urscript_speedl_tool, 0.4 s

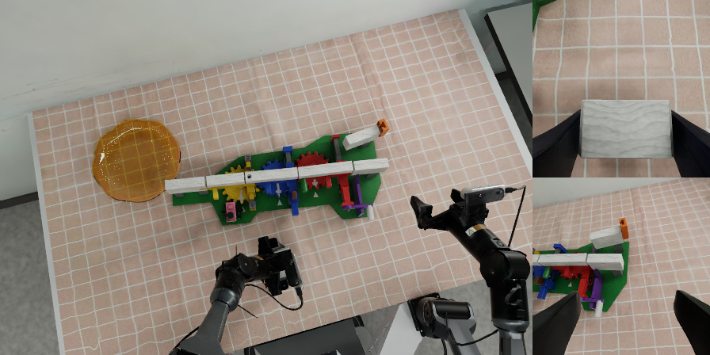R 374 921 197, -23 69 69, 97 13 19, 91. L 46 1132 68, 49 86 12, 24 0 -97, 76. Camera 1180, 0 97 26, 100 0 0

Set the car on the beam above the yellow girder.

speedl(in_tool([0.000, 0.000, 0.000, 0.00, 0.00, 0.00]), a=5) # right
rq_move(29) # right
speedl(in_tool([0.028, -0.006, -0.057, 0.01, -0.01, -0.02]), a=5) # left
rq_move(167) # left
